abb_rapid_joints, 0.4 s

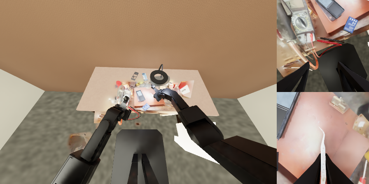R joints -18 12 21 -58 -6 32 44, 552 -140 16, 29 30 -91, 71 -70 0, 9. L joints -14 -11 -21 111 5 -2 -68, 380 114 128, 38 -18 -91, -43 -90 0, 61. Torso joints 0. Base. Camera 217 25 683, 50 -1 -87, 0 -100 1
T_ROB_R: MoveAbsJ [-18.2,12.1,20.9,-57.7,-6.5,32.5,44.3], vmax, fine, tool0;
T_ROB_R: g_MoveTo 9.0;
T_ROB_L: MoveAbsJ [-14.1,-11.5,-20.9,110.6,5.3,-2.0,-68.4], vmax, fine, tool0;
T_ROB_L: g_MoveTo 60.6;
Set_torso [0.0];
Set_base [0.0,0.0,0.0];

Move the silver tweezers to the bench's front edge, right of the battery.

T_ROB_R: MoveAbsJ [-17.4,13.6,20.8,-64.2,-9.7,38.7,48.7], vmax, fine, tool0;
T_ROB_R: g_MoveTo 2.4;
T_ROB_L: g_MoveTo 61.3;
Set_base [-0.2,-0.2,0.0];
